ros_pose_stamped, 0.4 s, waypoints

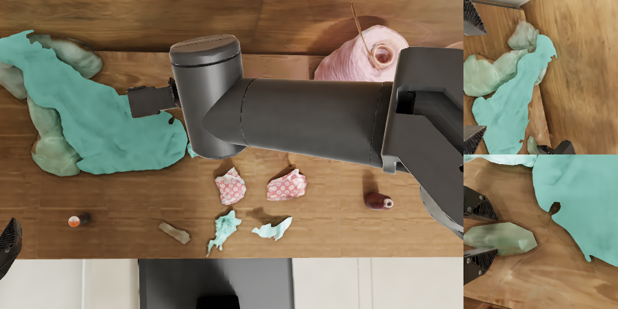R 476 15 21, 14 0 -99, 98 17 14, 38. L 270 341 208, 79 -20 -58, -26 -96 -4, 108. Camera 306 -3 708, 7 -4 -100, -1 -100 4
right_pose: {position: {x: 0.4763, y: 0.0145, z: 0.0209}, orientation: {x: 0.642, y: 0.764, z: 0.046, w: 0.054}}
right_gripper: {position: 0.0378}
left_pose: {position: {x: 0.2701, y: 0.3411, z: 0.2084}, orientation: {x: 0.879, y: -0.126, z: 0.457, w: 0.045}}
left_gripper: {position: 0.1080}

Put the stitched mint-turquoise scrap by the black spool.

right_pose: {position: {x: 0.4788, y: 0.0148, z: 0.0194}, orientation: {x: 0.638, y: 0.766, z: 0.048, w: 0.059}}
right_gripper: {position: 0.0520}
